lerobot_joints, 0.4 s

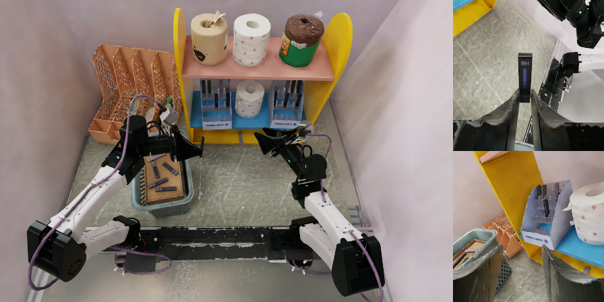R joints 11 52 20 50 -26 31, 287 -155 290, 75 60 30, 67 -66 -36, 46. L joints -24 60 47 -1 50 -22, 224 58 278, 27 -95 -16, -78 -31 53, 13. Camera -178 -8 951, 51 -3 -86, -1 -100 3
{"right_j1.pos": 11.2, "right_j2.pos": 51.6, "right_j3.pos": 20.1, "right_j4.pos": 50.1, "right_j5.pos": -26.3, "right_j6.pos": 30.7, "right_grip.pos": 51, "left_j1.pos": -23.9, "left_j2.pos": 60.4, "left_j3.pos": 47.5, "left_j4.pos": -0.7, "left_j5.pos": 50.1, "left_j6.pos": -22.3, "left_grip.pos": 14}

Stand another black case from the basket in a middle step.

{"right_j1.pos": 19.9, "right_j2.pos": 42.7, "right_j3.pos": 15.2, "right_j4.pos": 48.0, "right_j5.pos": -31.1, "right_j6.pos": 38.8, "right_grip.pos": 50, "left_j1.pos": -26.5, "left_j2.pos": 64.6, "left_j3.pos": 40.8, "left_j4.pos": 25.0, "left_j5.pos": 58.2, "left_j6.pos": -34.0, "left_grip.pos": 0}
